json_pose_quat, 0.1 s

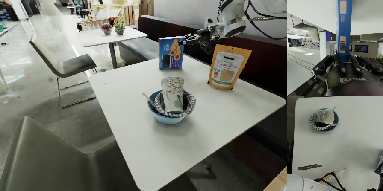R 777 -158 171, 45 86 -23, -89 46 1, 39. Camera 121 441 422, 71 -37 -60, -48 -88 -4
{"arm": {"position": [0.777, -0.158, 0.171], "rotation": [0.530, -0.406, 0.671, 0.324], "gripper": 0.039}}

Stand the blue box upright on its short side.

{"arm": {"position": [0.778, -0.157, 0.171], "rotation": [0.533, -0.405, 0.670, 0.321], "gripper": 0.000}}
